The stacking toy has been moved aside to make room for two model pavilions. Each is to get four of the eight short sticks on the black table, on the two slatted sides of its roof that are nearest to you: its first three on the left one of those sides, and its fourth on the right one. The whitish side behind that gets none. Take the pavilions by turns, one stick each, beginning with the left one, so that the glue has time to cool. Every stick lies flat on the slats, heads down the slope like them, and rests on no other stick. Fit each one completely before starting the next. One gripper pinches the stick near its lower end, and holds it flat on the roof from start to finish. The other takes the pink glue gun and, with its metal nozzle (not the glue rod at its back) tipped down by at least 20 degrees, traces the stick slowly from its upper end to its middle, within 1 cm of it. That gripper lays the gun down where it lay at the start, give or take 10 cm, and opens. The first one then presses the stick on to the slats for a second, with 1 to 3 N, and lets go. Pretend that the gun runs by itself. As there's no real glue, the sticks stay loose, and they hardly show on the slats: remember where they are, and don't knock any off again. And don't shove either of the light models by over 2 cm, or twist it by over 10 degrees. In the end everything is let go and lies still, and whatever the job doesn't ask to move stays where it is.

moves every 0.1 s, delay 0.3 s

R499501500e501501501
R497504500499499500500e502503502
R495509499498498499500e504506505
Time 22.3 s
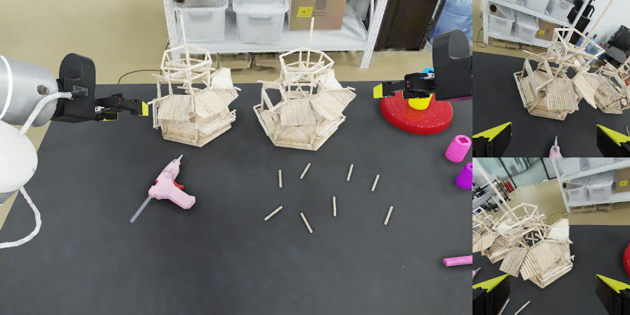C548 R574626405447564556585536539085e645533277 L445632401551566555586459469085e361549276

R492513499498497499500e506510507
R490518497497496499500e509514509
R488523496495496499500e512518511
R487523495495496498500e514521511
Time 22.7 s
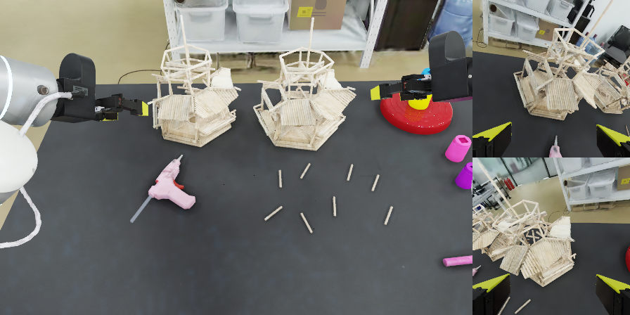C548 R573627405447565554584536540085e646535279 L445632401551566555586459469085e361549276

R487525494496496499500e516524511
R489527492496496499500e519527510
R490529490495497499500e521530509
R491526490496498500500e523532506
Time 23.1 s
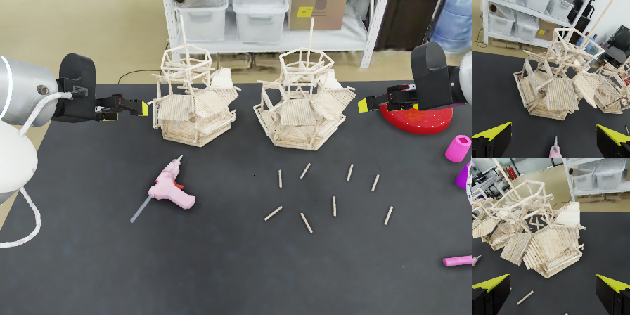C548 R567634403445569548583536543085e651542282 L445632401551566555586459469085e361549276

R494524490496498500500e525534504
R497522491497499500500e526536501
R499515493e527536497
R504513493499502502500e527536494
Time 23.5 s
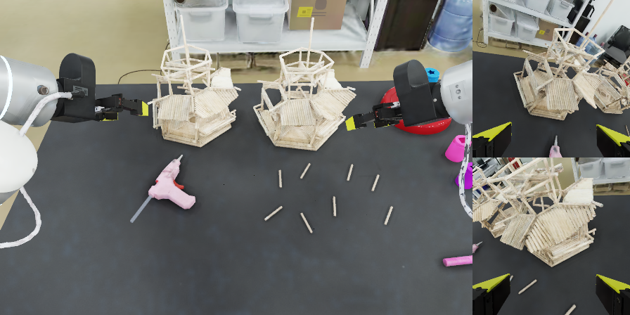C548 R563644399445573542582536545085e658553285 L445632401551566555586459469085e361549276

R508511494499504502500e526535491
R511508496501505501500e525533488
R514505498502505501500e523531487
R517504499501505501500e521528485
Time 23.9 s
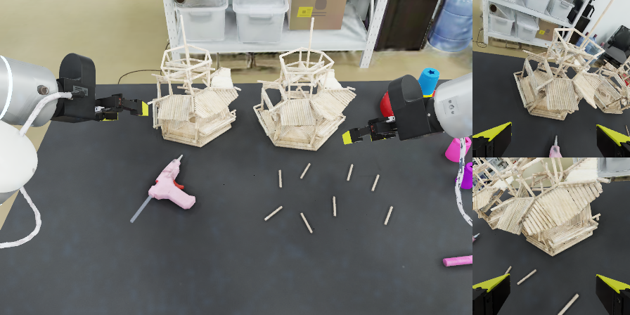C548 R562649396446573541582536544085e668565284 L445632401551566555586459469085e361549276

R518502500501506502500e519525485
R516499501502505502500e516522486
R515500501502504501500e513518488
R512500501501504501500e509513491
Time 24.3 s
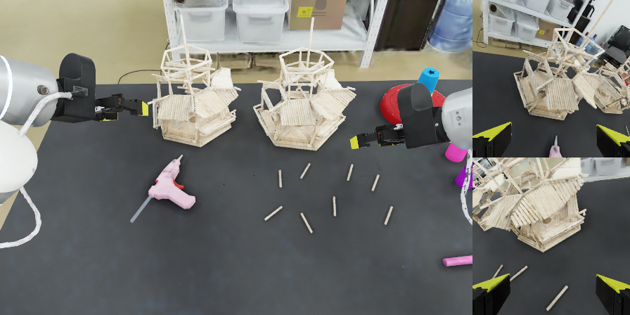C548 R567651395448572546585535539085e676576279 L445632401551566555586459469085e361549276

R507500501e505508494
R504500501e502504498
hold
hold
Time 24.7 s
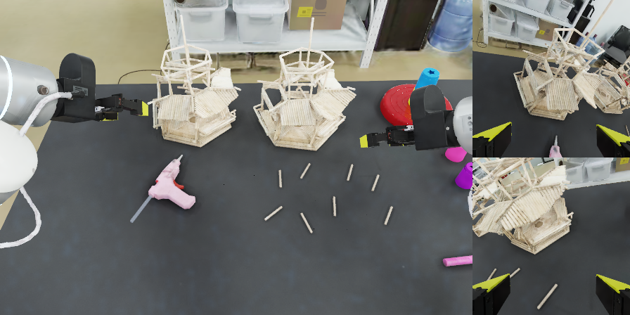C548 R572651395450571550586536536085e680582275 L445632401551566555586459469085e361549276

hold
hold
R498501500501503499460 L503504496501500502500
R497502499501505497460 L507508492502500504500
R495507497501509495460 L515516484503501509500
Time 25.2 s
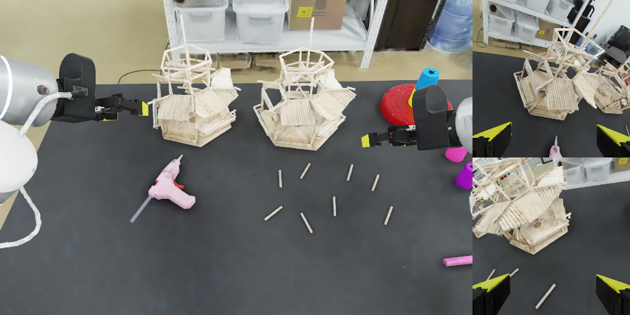C548 R572650395450570551586536535085e681583274 L445632401551566555586459469085e361549276

R493509496501513493471 L521523478504501512500
R494506497501507496484 L516519483502501509500
R491503496501506497494 L514523481502501509500
R492504497501511495500 L514523481504500511500
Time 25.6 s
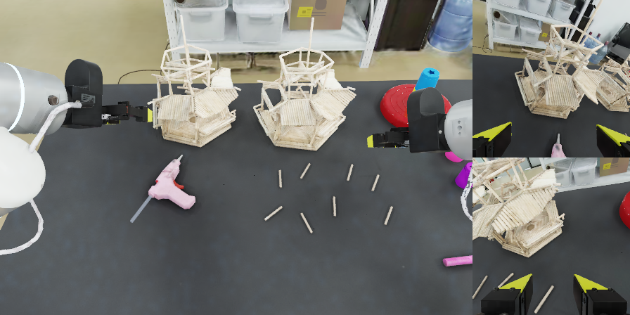C548 R572652395461572557592531525035e681584275 L448634398545567559589468468085e365546278

R488503495501509495500 L518525478503502512500
R484501493501509495500 L518529478503502513500
R486503494501511494500 L516533479503501513500
R483501493502508495500 L515533480502502512500
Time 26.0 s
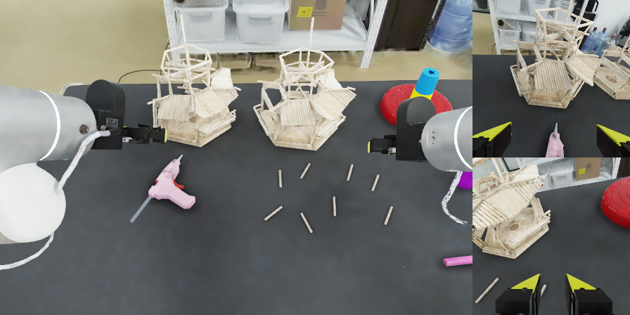C548 R571655394475574562597524511024e680585277 L454640392537569563592481467085e379540283

R482503492502510494500 L510537487501502509500
R485507492501513493500 L506538494500501506500
R481504492501507495500 L503531496499500504500
R480503492501508495500 L502522500
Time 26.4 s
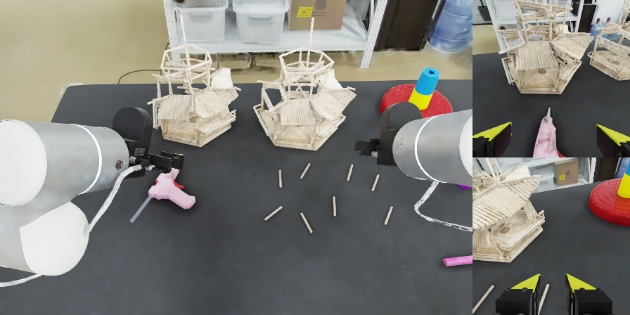C548 R569656393492574567599516494024e677584282 L461649386528569567594496465085e399535290

R485507493501514493500 L500518502
R479510492501511493500 L499512502
R477510492501506495500 L499506501
R484512494500505496500
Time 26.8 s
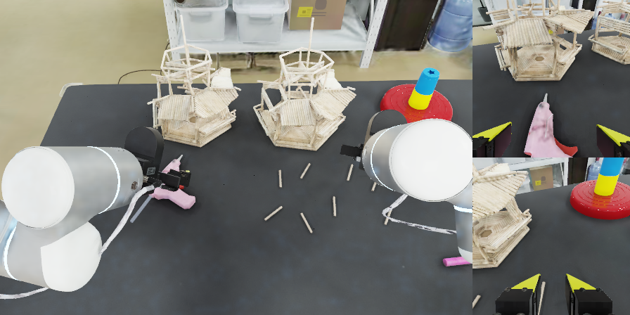C548 R567659392512573567596507474024e670583290 L462659385525570566594500465085e408538297

R490509496499503497500
R492507498
R497506500
R500507500
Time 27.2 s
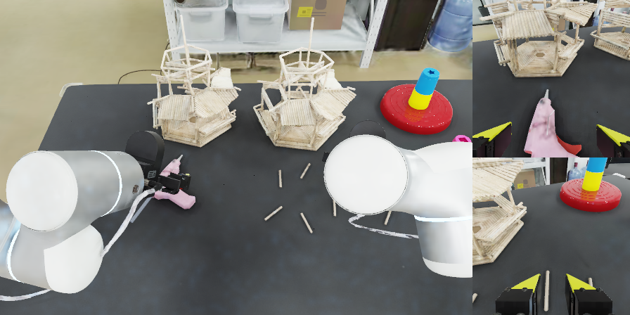C548 R562663390525571566593501464024e661583299 L462661385525571566594500465085e408540299

R500507500
R500507500500501500500
R500508499
R500506499
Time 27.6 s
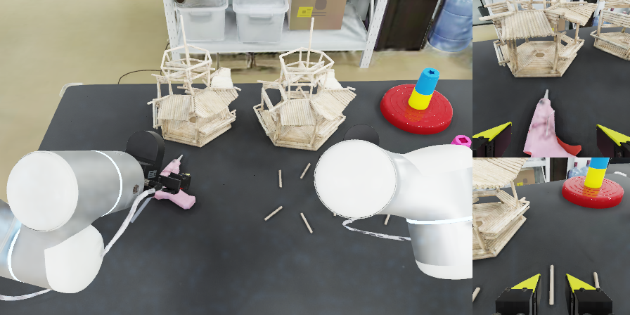C548 R560664389526571565593500464024e659584301 L462661385525571566594500465085e408540299

R500504500
R500502500
hold
hold
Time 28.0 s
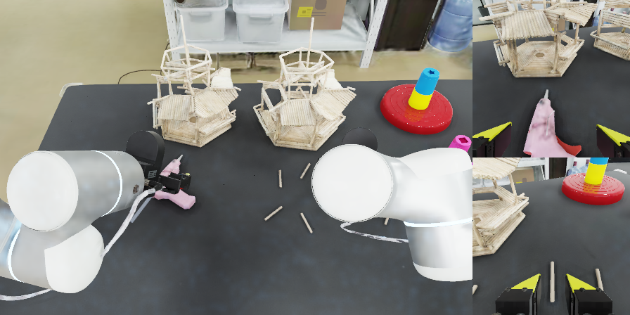C548 R560666389526571565593500463024e659585302 L462661385525571566594500465085e408540299

hold
R500505500500500500495
R500507500500500500495
R500509499500500500495
R500507499500500500495
R500507499500500500495
R500506500
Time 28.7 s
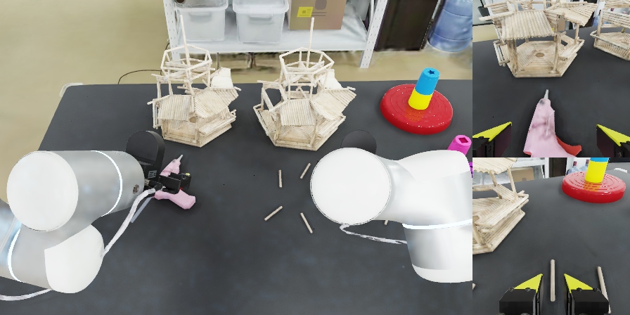C548 R560668389526571565593500463019e659586302 L462661385525571566594500465085e408540299

R500507500
R500506500
R500505499
R500503499500500500495
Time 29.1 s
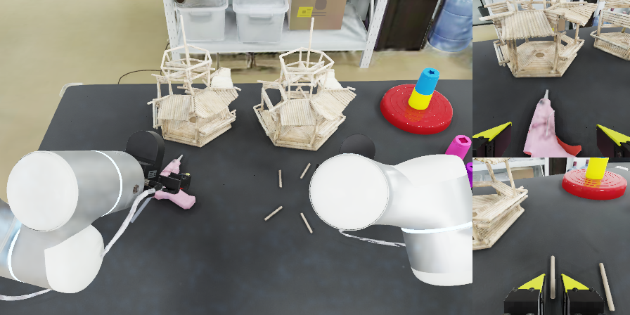C548 R560670389526571566593500463015e658587303 L462661385525571566594500465085e408540299

R501503499499500500495
R501503499499500500495
R500503499499500500495
R500503499499500500495
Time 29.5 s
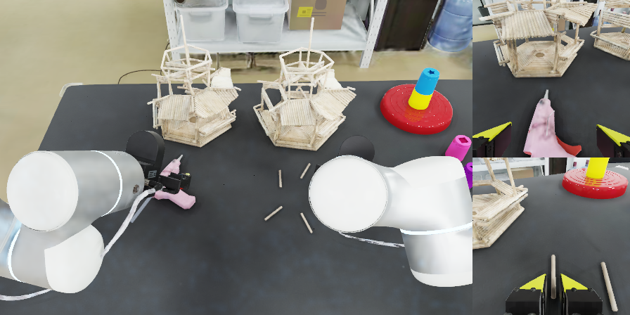C548 R560671389526570566593500463012e658587303 L462661385525571566594500465085e408540299

R500503499499500500495
R500503498
R500503498
R500503498
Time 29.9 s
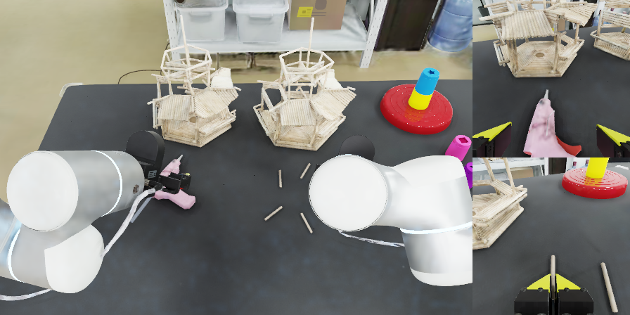C548 R560671390527570566593500462003e658587303 L462661385525571566594500465085e408540299

R500503499499500500508
R500503499
R500503498
R500503498
R500503498
R500503498
R500503498
R500503499
R500503499
R500503498
R500503498
R500503498
R500503498
R500503498
R500503499
R500503499
R500503498
R500503498
R500503498
R500503498 L500505502
R500503498 L501510504
R495496499 L501516505
R490489500 L501520506
R478481501501498502500 L501517504
R468475503503497503500 L501512501
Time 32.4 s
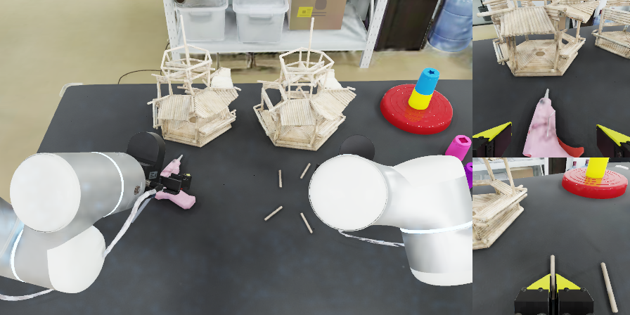C548 R560671390527571565593500462003e658587303 L462664386525570566594500465085e409542301

R469477502502498503500 L501507500
R466480502502498504500 L500505500500500500460
R463481502503497506500 L500502500500500500460
R461482501503496506500 L500500500500500500460
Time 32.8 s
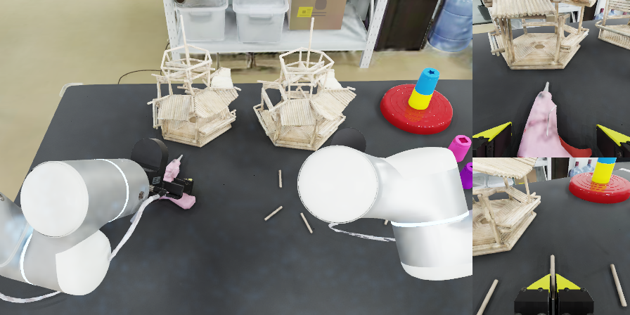C548 R553665390525571566593502463003e655586305 L462669387525571566594500465085e410547304

R473487501502497504500 L500500500500500500460
R472487501502497504500 L500500500500500500460
R467486501502497505500 L500500500500500500460
R460484501503496506500
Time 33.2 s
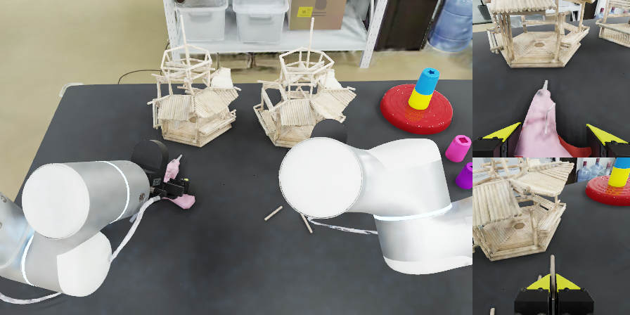C548 R541659390518570569594509467003e650586309 L462670388525571566594500465066e410547305

R471487501502497504500
R472489500502497504500
R468486501502497505500
R461484501503497506500
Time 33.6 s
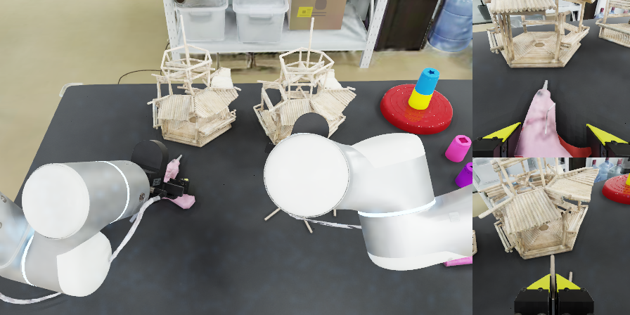C548 R529655391511569572594516470003e645587312 L462670388525571566594500465066e410547305

R471487501502498505500
R471489500502497504500 L499495500
R468487501502497505500 L498491499
R462484500503496506500 L497487499
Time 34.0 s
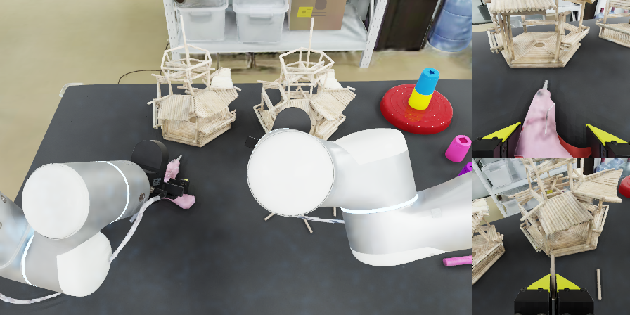C548 R518650391504567574594522474003e640588315 L462670388525571566594500465066e410547305

R472487500502497504500 L497489499
R472490501502498504500 L492484499500502501490
R467488503502497505500 L487479497500503502490
R461487502502496506500 L482471500
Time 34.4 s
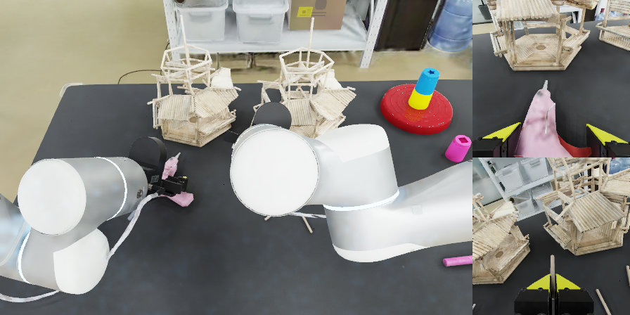C548 R507646392497565576593529478003e634589318 L461667388524571566594500466066e408545303

R473489502502498504500 L487479500501501500490
R472492504502498504500 L482482498500503502490
R466492506502497504500 L474484496499506503490
R461492507502497505500 L465478498500505503490
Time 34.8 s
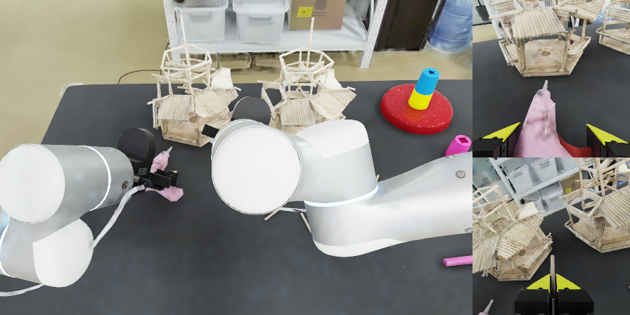C548 R496643392491563577592535482003e628590320 L456661387525571565593502463066e401540297

R472494505502498504500 L472481501501502501490
R473497507501498503500 L478483501501502501490
R468498510501498503500 L479486497500505502490
R463497513502498504500 L474483498500504502490
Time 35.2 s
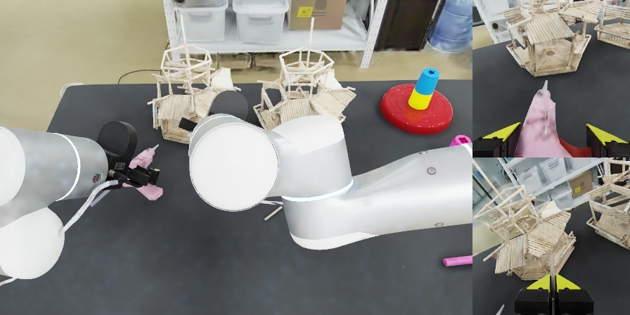C548 R484640395485560578590541486003e620592323 L447656385526574562589506456066e388538288

R473499508502499503500 L480486500500502501490
R475502511501499503500 L488488500
R470502514502498503500 L492492498501502501490
R469502517502498503500 L491493498500502501490
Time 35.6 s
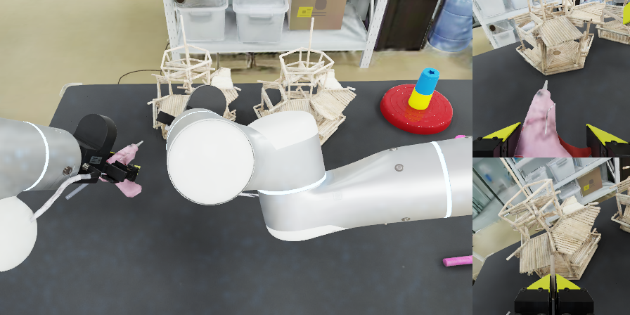C548 R472638398480558579588546489003e612595325 L439652384527575560586509450066e377538279

R479503511 L493496498
R488504513501499502500 L497496500
R491504515501499502500 L500498499
R494506517501500502500
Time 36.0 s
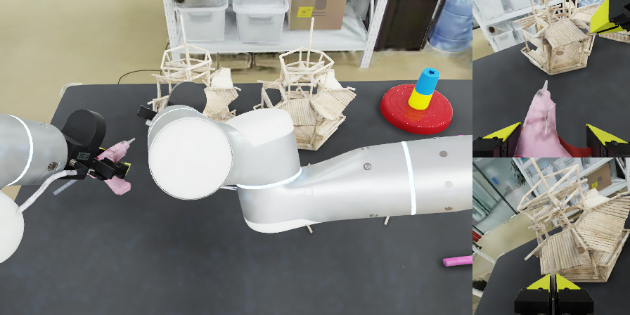C548 R462639403475555580586550492003e604599326 L435649384527576559585510448066e373538275

R496506515
R497506511500499501500
R499505509
R501504508501500501500
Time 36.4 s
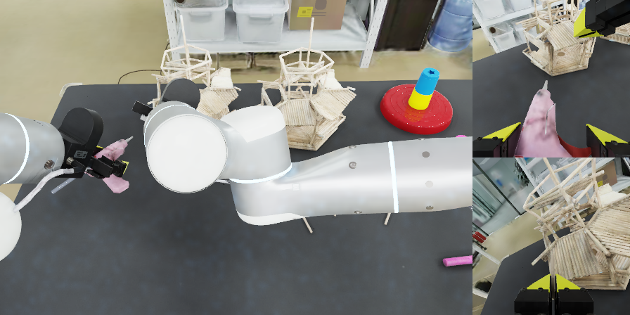C548 R458640408473553580585552495003e601601326 L435649384527576559585510448066e372538274

R501503507
R501504506
R501503506
R501503506
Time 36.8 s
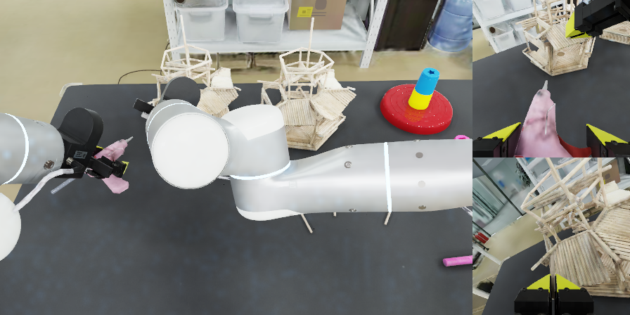C548 R458641411471552580584554496003e600603326 L435649384528576559585510448066e372538274

R501503504500499501500
R501502502
R502502501
hold
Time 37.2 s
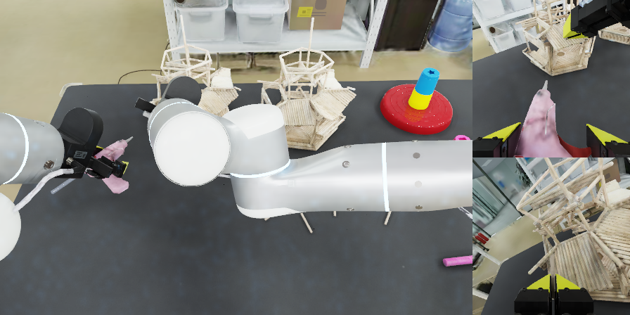C548 R458642413471552580584554496003e599604326 L435649384528576559585510448066e372538274

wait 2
R498503500 L500498502500503502490
R497506500 L500496505500505503490
R497509500 L499491512500508505490
R497509501 L498487516499512508490
